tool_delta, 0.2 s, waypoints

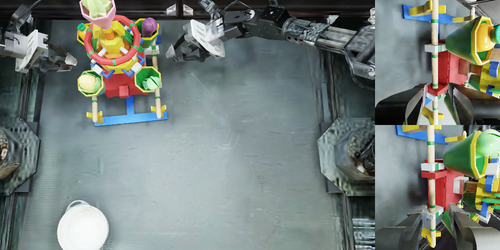R -33 793 392, -83 56 -8, -55 -83 -5, 28. L -294 794 370, 76 64 8, 64 -77 6, 27. Camera 908, 0 97 26, 100 0 0

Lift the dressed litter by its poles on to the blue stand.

R502490464502500501499 L498492469501497497501
